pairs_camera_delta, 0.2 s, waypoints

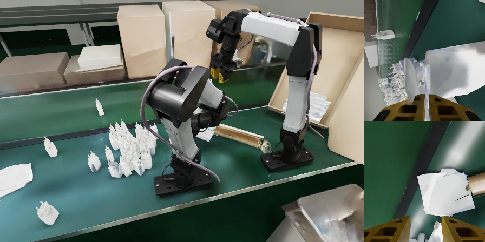R 159 -185 821, -12 65 75, 61 64 -46, 27. L -23 16 771, -73 13 67, 45 83 32, 1. Camera 613, 0 -76 -65

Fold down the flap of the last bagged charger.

R: position x=+0 y=+0 z=+0 grip=+1 | L: position x=+0 y=+0 z=+0 rotation rx=+0.0 ry=-0.1 rz=+0.1 grip=-1
